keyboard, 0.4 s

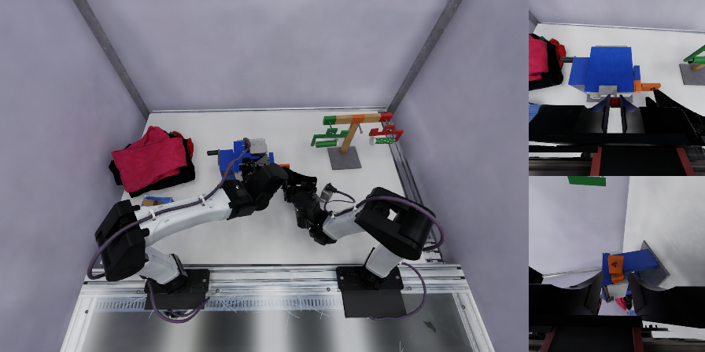R 63 728 435, -8 17 98, 1 98 -17, 50. L -40 666 416, -8 40 91, 100 0 8, 18. Camera 860, -1 86 51, 100 2 0

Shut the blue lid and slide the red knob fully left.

R> x1 L> f1 x18
